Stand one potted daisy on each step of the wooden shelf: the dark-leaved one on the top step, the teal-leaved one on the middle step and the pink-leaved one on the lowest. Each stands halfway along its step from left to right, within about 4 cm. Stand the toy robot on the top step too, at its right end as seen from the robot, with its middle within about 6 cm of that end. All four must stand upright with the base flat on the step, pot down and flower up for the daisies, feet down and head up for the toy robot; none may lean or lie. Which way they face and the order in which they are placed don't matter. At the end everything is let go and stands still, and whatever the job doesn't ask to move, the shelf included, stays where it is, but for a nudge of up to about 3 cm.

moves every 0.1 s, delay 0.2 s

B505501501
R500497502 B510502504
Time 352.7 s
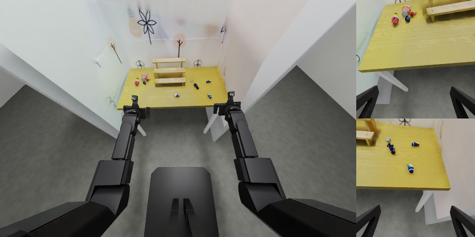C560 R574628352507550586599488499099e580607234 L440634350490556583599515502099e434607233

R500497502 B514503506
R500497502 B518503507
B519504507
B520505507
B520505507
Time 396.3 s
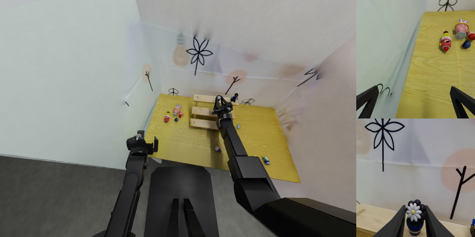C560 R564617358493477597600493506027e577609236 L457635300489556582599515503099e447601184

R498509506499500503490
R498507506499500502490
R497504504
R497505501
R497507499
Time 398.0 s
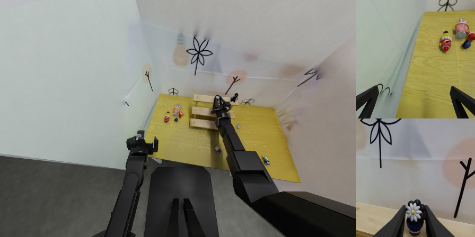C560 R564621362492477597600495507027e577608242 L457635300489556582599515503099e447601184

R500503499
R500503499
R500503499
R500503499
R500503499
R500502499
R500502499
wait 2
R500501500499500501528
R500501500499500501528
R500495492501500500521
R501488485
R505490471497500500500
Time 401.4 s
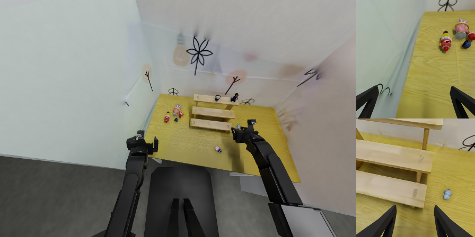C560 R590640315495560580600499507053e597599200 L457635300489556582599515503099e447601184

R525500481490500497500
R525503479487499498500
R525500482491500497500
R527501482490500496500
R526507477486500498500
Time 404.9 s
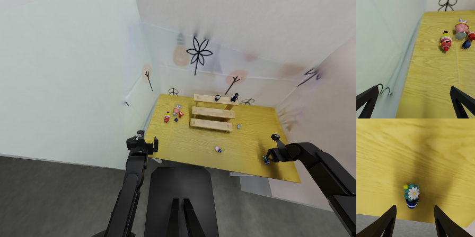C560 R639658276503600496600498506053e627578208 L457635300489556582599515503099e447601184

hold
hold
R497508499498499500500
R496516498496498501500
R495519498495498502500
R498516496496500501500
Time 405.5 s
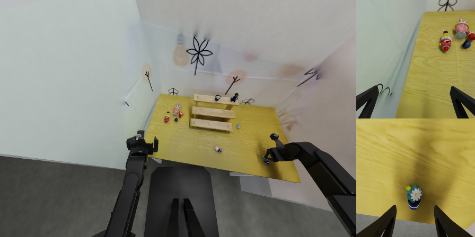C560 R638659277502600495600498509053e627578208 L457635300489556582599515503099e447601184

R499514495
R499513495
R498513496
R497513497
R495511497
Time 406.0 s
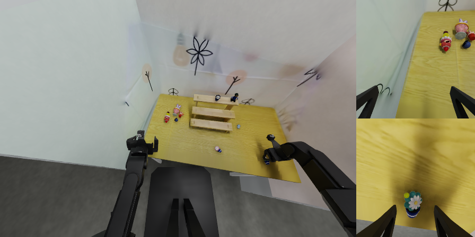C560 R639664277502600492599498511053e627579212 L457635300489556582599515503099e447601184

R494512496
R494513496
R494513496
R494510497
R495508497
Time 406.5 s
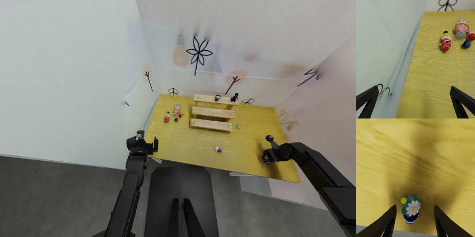C560 R639666277503600492599498510053e627579213 L457635300489556582599515503099e447601184

R494507497
R494506497
R494506497
R494506498
R496505498
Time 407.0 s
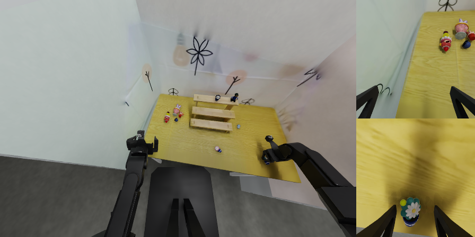C560 R639667277502600492599498510053e627580214 L457635300489556582599515503099e447601184

R498502499
hold
hold
R499501502500500500460
R499502503500500500460
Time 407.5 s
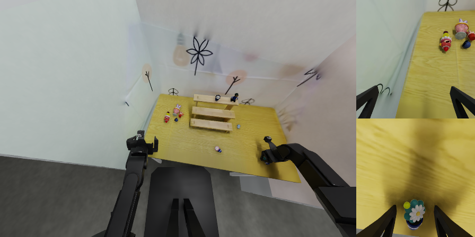C560 R638669276502600491600499510053e626581214 L457635300489556582599515503099e447601184

R499501502500500500471
R500501500500500500484
R500501499499500500484
R500501499499500500484
R500493499501500500490
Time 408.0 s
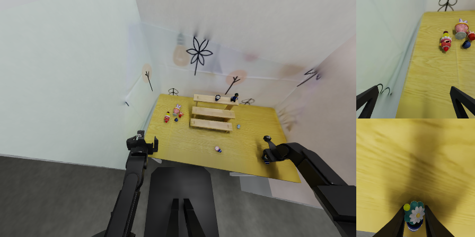C560 R638669277502600491600499510027e626581214 L457635300489556582599515503099e447601184

R500486498502500500490
R495473504510500501490
R493465504515500501490
R483464510518499500490
R474464520520498500490
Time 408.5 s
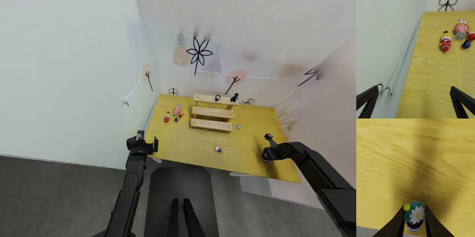C560 R635663279500600500600500509027e625581211 L457635300489556582599515503099e447601184

R468471523519498501490
R469479518516498501490
R476485512512499501490
R477485512512500501490
R476485515514500500490
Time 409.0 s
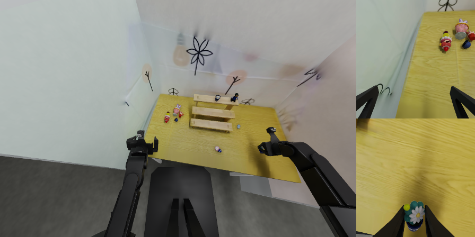C560 R623650291498595531599498511027e621582201 L457635300489556582599515503099e447601184

R476487512512499501490
R475489512511499501490
R475488515513500500490
R473489515512500502490
R472489516512499502490
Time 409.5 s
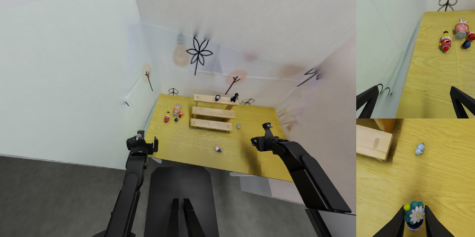C560 R612644300499585553599495510027e614588198 L457635300489556582599515503099e447601184

R472488519514499501490
R473488520513499501490
R471488522513499502490
R472487524514499501490
R473488521513499501490
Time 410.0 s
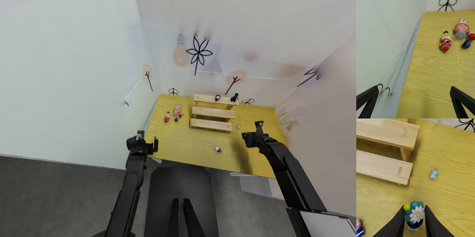C560 R600641307497573568599495510027e605593198 L457635300489556582599515503099e447601184

R472489521513499502490
R473489522514499501490
R474492521512499502490
R475495520511500502490
R476496522513500501490
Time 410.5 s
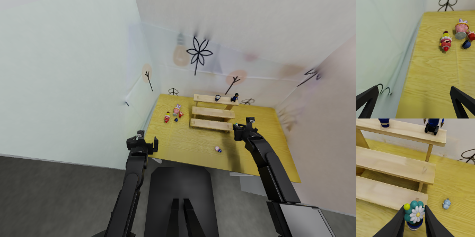C560 R587635319495552585599493510027e596600201 L457635300489556582599515503099e447601184

R475497520511499502490
R476499520510500501490
R478497521512500501490
R477499520510499502490
R487502512505500501490
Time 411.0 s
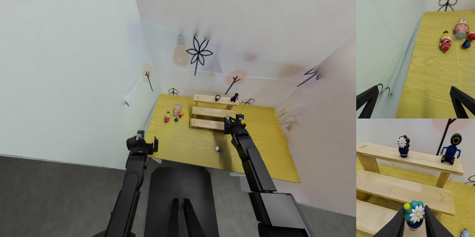C560 R574631331494528596599492509027e587605209 L457635300489556582599515503099e447601184

R492503510504500501490
R492502510505500500490
R491502512505500500490
R491501510504500501490
R494503508502500501490
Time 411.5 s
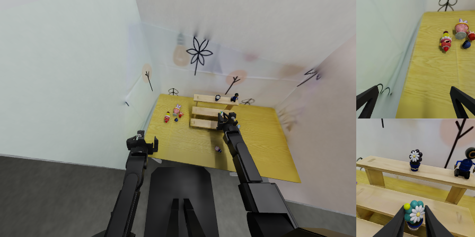C560 R567630338493515599599492508027e582608215 L457635300489556582599515503099e447601184

R495502506502500500490
R496500506503500500490
R495500506
R496501507502500500490
R497500505
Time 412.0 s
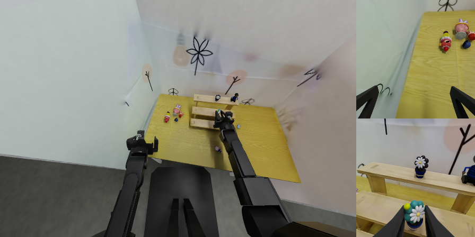C560 R564631341493510599599493508027e580609219 L457635300489556582599515503099e447601184

R499502502
hold
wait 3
R498502507499500500490
R496503513497500500490
R496501513
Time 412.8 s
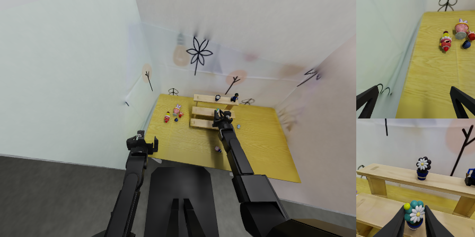C560 R563631343493508599599492508027e579609221 L457635300489556582599515503099e447601184

R498501509499500500490
R499507506497500500490
R499508506
R498505507499500500490
R499506504
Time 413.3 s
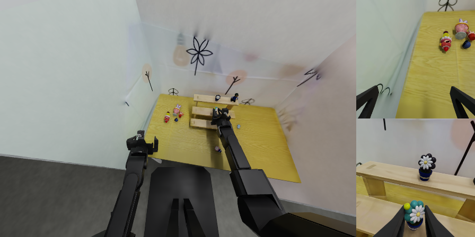C560 R562633347493512599599493508027e578609225 L457635300489556582599515503099e447601184

R499507501
R500505500
R500504500
R500505500
R500505500
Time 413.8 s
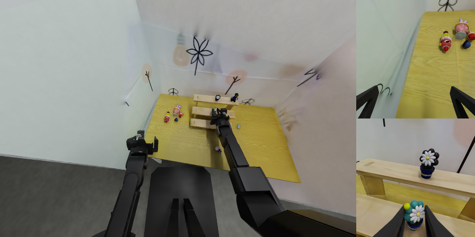C560 R562635348493512599599493508027e578609227 L457635300489556582599515503099e447601184

R500504500
R499504499
R500504499
R500504499
R500504499
R500504498
R500504498
R500504498
R500504499
R500504499
R500504498
R500504498
R500503498
R500502499
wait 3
R500502499
hold
hold
R500501500499500500525
R500501499499500500525
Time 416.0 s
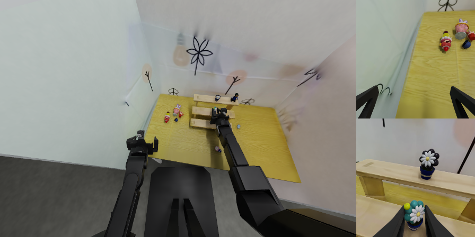C560 R562635349493511599599492508027e578609228 L457635300489556582599515503099e447601184

R501495492501500501519
R501484487
R503481474498499498500
R505478466494497496500
R506473474498497496500
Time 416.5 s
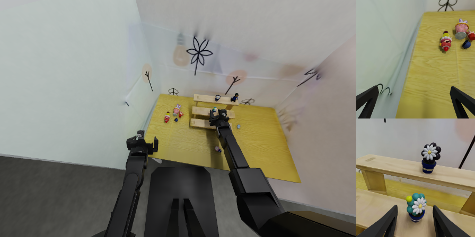C560 R561637346492516598599493509050e578609225 L457635300489556582599515503099e447601184

R510471480496496494500
R509473479490494492500
R509470474490493491500
R507471473490492491500
R505473473490492492500
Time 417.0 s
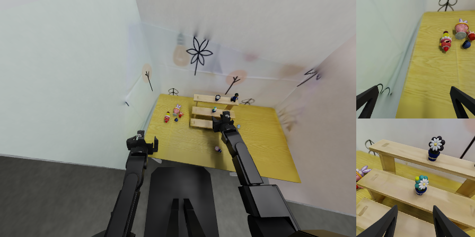C560 R561633332487538592598488518050e583607213 L457635300489556582599515503099e447601184

R505474473490492492500
R505479471489492492500
R505481471489492491500
R505488471489492491500
R503493472489491492500
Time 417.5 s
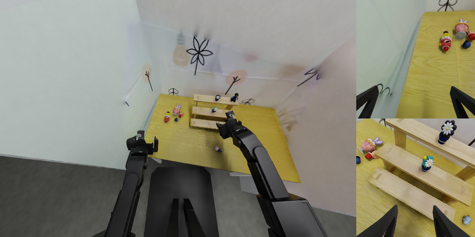C560 R563628318483563576592483534050e595602208 L457635300489556582599515503099e447601184

R504502473488491492500
R504507476488492492500
R504513479487492492500
R503517482486492492500
R506519487486492491500
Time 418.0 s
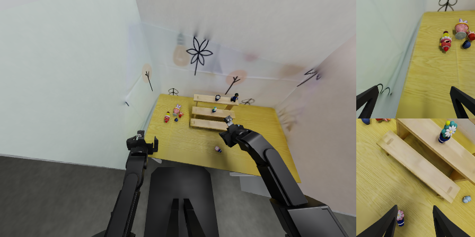C560 R564632305484582554585483551050e603598207 L457635300489556582599515503099e447601184

R506519493487492492500
R506517498488492492500
R506519498488493492500
R506519498488493492500
R506515500490494493500
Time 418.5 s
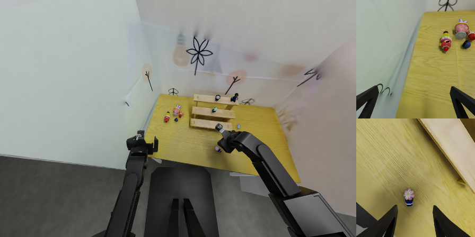C560 R564645296491596526575489566050e606597214 L457635300489556582599515503099e447601184

R506510503493496495500
R505503504497498497500e511494515
R504502504498498498500e512493515
R507501503497496496500
R508501505497497496500
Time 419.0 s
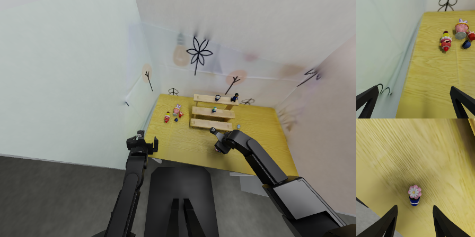C560 R564654293497600509569496572050e607598222 L457635300489556582599515503099e447601184

R505500505498497498500
R504501505499498498500
R505501505498498497500e510493515
R503500504498498498500e511492517
R507496507500497498500
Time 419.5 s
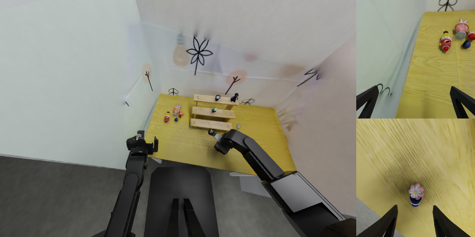C560 R565658291501600501566499575050e608597226 L457635300489556582599515503099e447601184

R508495507
R506494506
R505493507
R505492507
R505492507
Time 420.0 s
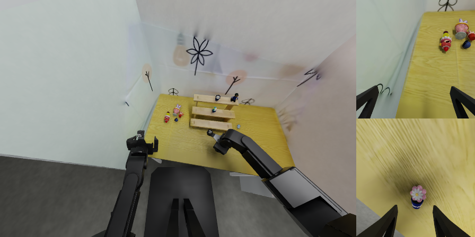C560 R565660291502600498565500576050e609596229 L457635300489556582599515503099e447601184

R504494506
R501495504
R500496503
R500497502
hold
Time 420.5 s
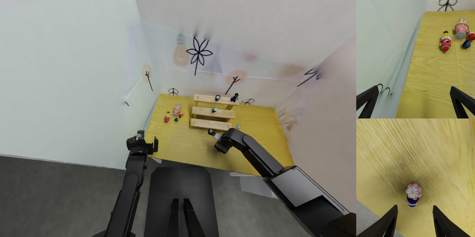C560 R566659292503600499564499576050e611595230 L457635300489556582599515503099e447601184

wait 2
R499509500498502499500
R498516499497503498500
R496520498496503498500
R492516495496502499500
R491514496e498500509
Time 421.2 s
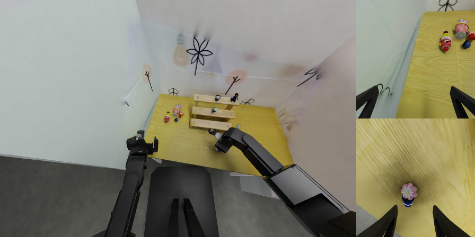C560 R568660293505600498566498575050e611595231 L457635300489556582599515503099e447601184

R493513498e501498509
R498512496
R504512496
R503509496
R502509496
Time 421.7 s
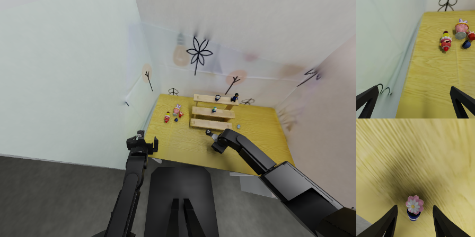C560 R565665293505600496567500574050e609596234 L457635300489556582599515503099e447601184

R501509497e503497506
R501510497e503497507
R503507497
R503505497
R502504497
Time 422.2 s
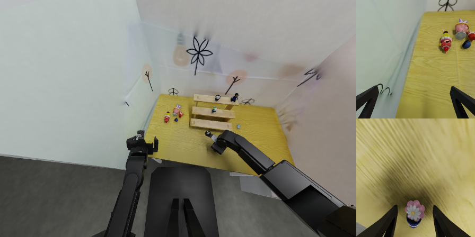C560 R565668292505600496567500574050e610595236 L457635300489556582599515503099e447601184

R501504497
R502504497
R501503497
R501502498
R500502498
R500501498
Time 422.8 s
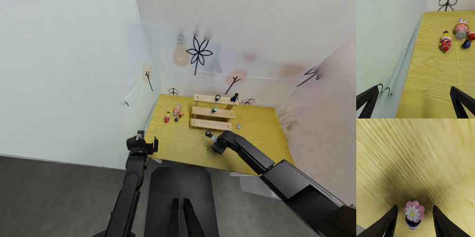C560 R566669292506600495567500574050e610595236 L457635300489556582599515503099e447601184

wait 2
R499501499500500500461
R498501499500500500461
R498501499500500500475
R498501499500500500484
R498501499500500500484
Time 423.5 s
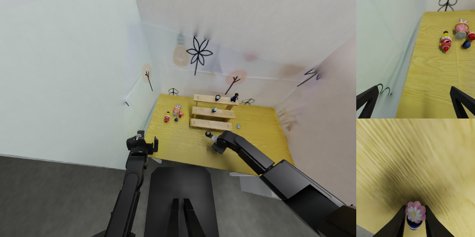C560 R566669292506600495567500574027e610595236 L457635300489556582599515503099e447601184

R498501499500500500484
R498493499501500501490
R499486499
R497472505509503504490
R498463509515507505490e517489483
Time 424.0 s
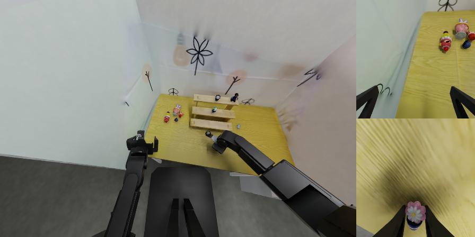C560 R565668292506600496567499574027e610595235 L457635300489556582599515503099e447601184

R500469505516507506490e515490478
R498478506517505506490
R497486505517508506490
R497487506516508506490
R496488507516508507490
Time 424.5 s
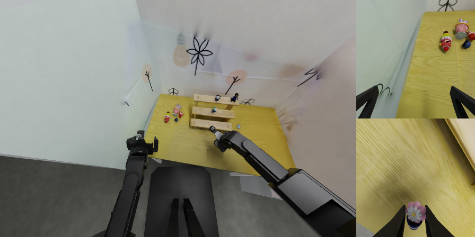C560 R564656298498598522576487564027e614593228 L457635300489556582599515503099e447601184

R496488510517508507490
R493491508516508507490
R491491508516508507490
R492492508515509508490
R494493509515509508490
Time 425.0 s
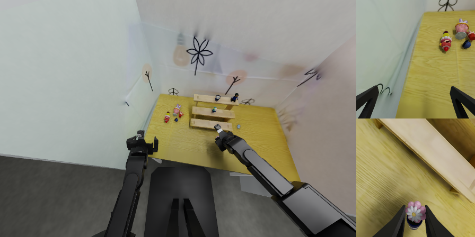C560 R564651305495585553585476547027e612594218 L457635300489556582599515503099e447601184

R495495509515509507490
R497499508515509506490
R498502507514509506490
R499504507513510507490
R500503509514510506490
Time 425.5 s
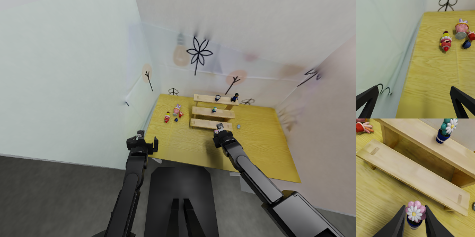C560 R561646312494564576592474529027e604598212 L457635300489556582599515503099e447601184

R500504509514509506490
R500506509514509506490
R502506510514510506490
R501506511512509507490
R502505511510508506490
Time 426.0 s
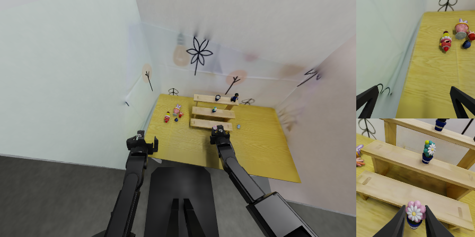C560 R559644319500534594598479507027e592604210 L457635300489556582599515503099e447601184

R504500514509507504490
R504500510505505503490
R503500509505505503490
R504499509507505504490
R502500512508506504490
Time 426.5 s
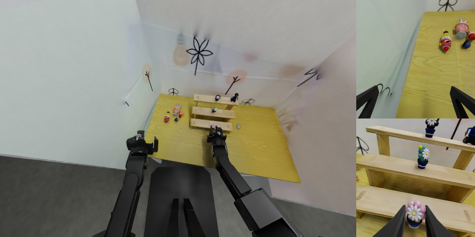C560 R559646322507519598599486496027e583607211 L457635300489556582599515503099e447601184

R503500512508506504490
R503502508504504503490
R503501505501503501490
R503499503
R502498504
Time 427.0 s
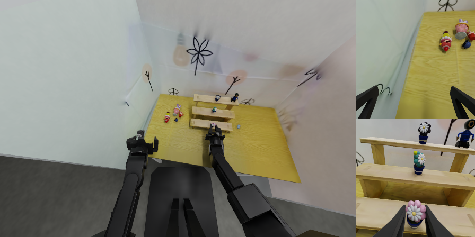C560 R559646325512509599599491489027e578609214 L457635300489556582599515503099e447601184

R502497504
R502496504
R501497503
R501497502
R501498501
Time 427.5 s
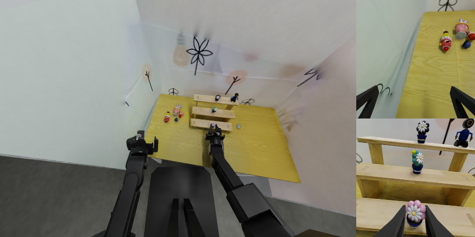C560 R559646326513508599599491488027e578609215 L457635300489556582599515503099e447601184

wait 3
R500501508499500500490
R500503514497500500490
R500501512
R499504507
R499511503497499499490
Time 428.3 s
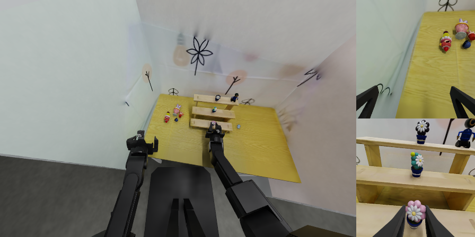C560 R560646330514509599599491487027e577609217 L457635300489556582599515503099e447601184

R499511504496499499490
R500506506
R499508503
R499511500
R499509497
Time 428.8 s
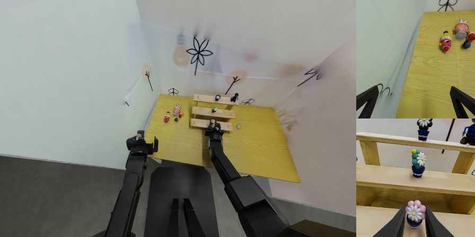C560 R560648333514512598599490488027e577609221 L457635300489556582599515503099e447601184

R498507498
R498505499
R498505499
R499503499
R499503499
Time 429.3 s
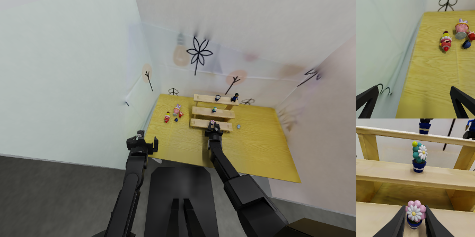C560 R560651333513512598599490488027e577610222 L457635300489556582599515503099e447601184

R499503499
R499502499
R499502498
R499502498
R500502499
R500502498
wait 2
R500501499500500500531
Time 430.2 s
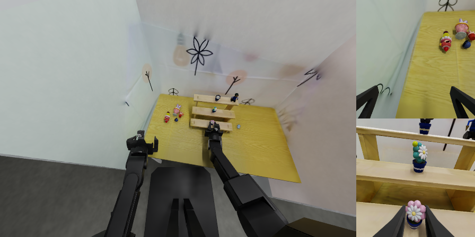C560 R560651333513512598599490488027e577610222 L457635300489556582599515503099e447601184

R500501498500500500530
R499498492500500500523
R498495485500500500505
R497487474
R496485466
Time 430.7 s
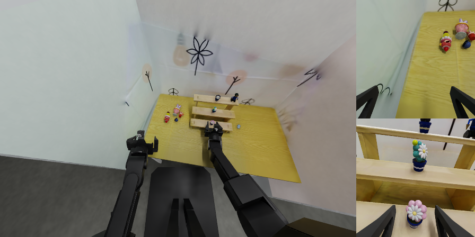C560 R560650332513512598599490488055e577609221 L457635300489556582599515503099e447601184

R495483467
R496486482
R496475481
R496463473
R496472476
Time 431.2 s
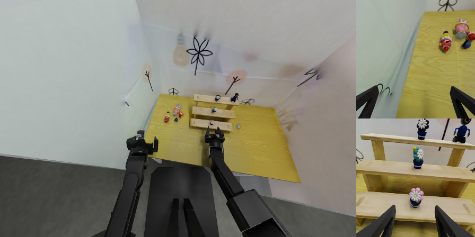C560 R558646321514513598599492487055e577608210 L457635300489556582599515503099e447601184

R500487489
R502495500
R503495501
R503495501
R502496501
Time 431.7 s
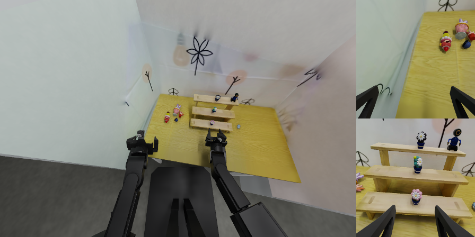C560 R556639314514514598599492487055e577606201 L457635300489556582599515503099e447601184

R499497500
hold
hold
hold
hold
